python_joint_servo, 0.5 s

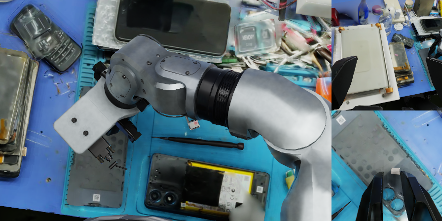R joints -91 -17 90 21 26 12 57, 206 72 28, -31 32 -90, 74 68 -1, 19. L joints 61 56 110 -32 -83 63 -47, 150 288 272, 77 -27 -58, -32 -95 2, 82. Camera 147 -5 860, 9 -1 -100, 2 -100 1
right.servo_j([-1.581, -0.293, 1.574, 0.364, 0.447, 0.205, 1.003])
right.gripper.move(0.019)
left.servo_j([1.056, 0.979, 1.916, -0.552, -1.455, 1.099, -0.816])
left.gripper.move(0.082)

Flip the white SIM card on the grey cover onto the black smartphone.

right.servo_j([-1.591, -0.303, 1.563, 0.357, 0.456, 0.199, 1.003])
